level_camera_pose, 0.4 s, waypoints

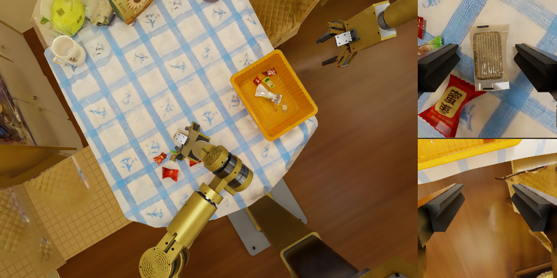R 362 737 312, -14 99 10, -29 -13 95, 59. L -97 890 44, -30 94 17, 46 -1 89, 68. Camera 908, 0 100 5, 100 0 0
R591684328486599510471487595059 L476723261470594517546499589068

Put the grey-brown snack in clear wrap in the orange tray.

R591684328486599510471487595060 L476723261470594517546499589001
